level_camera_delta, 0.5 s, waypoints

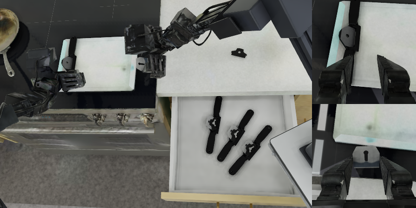R -161 783 442, -61 79 11, -3 -16 99, 44. L -398 779 426, -3 67 74, 100 0 4, 39. Camera 850, -15 92 36, 99 16 0

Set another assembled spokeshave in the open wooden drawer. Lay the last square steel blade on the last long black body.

R500500500500500500496 L472508507498500499501
